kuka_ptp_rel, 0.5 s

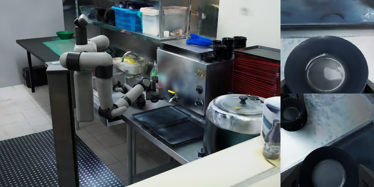R joints 3 2 -41 -115 -41 46 -66, 406 181 124, 9 76 -64, 99 -11 1, 62. L joints -11 61 -46 -55 55 -54 -70, 339 331 22, 36 -87 -35, -92 -38 1, 62. Camera 66 -1683 844, 13 93 -34, 99 -13 0

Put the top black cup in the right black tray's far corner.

R: PTP_REL {A1 5.66, A2 4.64, A3 13.73, A4 -11.18, A5 0.47, A6 5.73, A7 2.22}
R: GRIP(57.4)
L: GRIP(57.3)
